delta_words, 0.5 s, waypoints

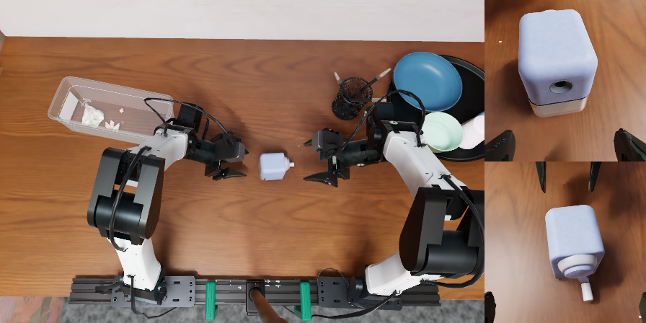R 173 777 272, -81 59 5, 7 2 100, 86. L 8 830 283, 85 51 -10, -10 -1 -99, 59. Camera 895, 1 94 33, 100 -1 0

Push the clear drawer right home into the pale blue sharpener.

R down 1 near 1 tipaway 0 open 1 L right 11 down 21 away 1 ccw 5 close 21
